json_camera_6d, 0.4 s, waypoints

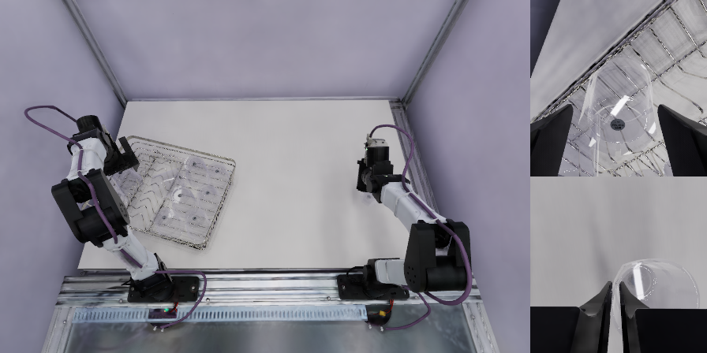R 326 20 1008, 15 -16 98, 99 9 -13, 9. L -471 -9 1005, -21 18 96, 85 -45 27, 85. Camera 960, -1 -51 -86
{"right": {"position": [0.326, 0.020, 1.008], "rotation": [0.065, -0.983, -0.171, 0.987, 0.089, -0.132], "gripper": 0.009}, "left": {"position": [-0.471, -0.009, 1.005], "rotation": [-0.483, -0.874, 0.058, 0.850, -0.452, 0.271], "gripper": 0.085}}

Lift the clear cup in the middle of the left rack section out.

{"right": {"position": [0.324, -0.001, 0.977], "rotation": [0.071, -0.954, -0.291, 0.988, 0.107, -0.113], "gripper": 0.030}, "left": {"position": [-0.470, -0.010, 1.008], "rotation": [-0.482, -0.874, 0.055, 0.850, -0.452, 0.270], "gripper": 0.034}}
